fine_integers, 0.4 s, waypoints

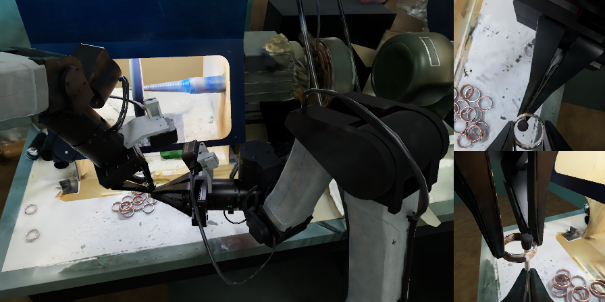R 297 26 114, 18 98 -7, 98 -19 -10, 2. L 297 46 148, 5 -49 -87, -94 -31 12, 22. Camera -78 -2 564, 72 -17 -68, -16 -98 7
29701,2614,11405,-14420,-10796,-12290,197,29669,4586,14847,22221,-15555,4711,2226

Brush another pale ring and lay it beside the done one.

28114,3578,11313,-14207,-10906,-11937,0,30043,5043,14987,22468,-15629,4774,0
